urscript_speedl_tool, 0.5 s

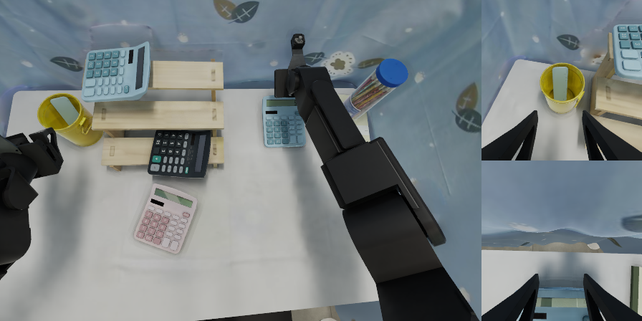R 174 585 388, -4 86 52, 100 -1 9, 48. L -351 469 172, -20 57 79, 97 -1 25, 49. Camera 663, 8 96 27, 100 -8 0

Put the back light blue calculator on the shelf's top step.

speedl(in_tool([-0.010, 0.008, 0.064, -0.04, 0.14, 0.07]), a=5) # right
rq_move(130) # right
speedl(in_tool([0.000, 0.000, 0.000, 0.00, 0.00, 0.00]), a=5) # left
rq_move(127) # left
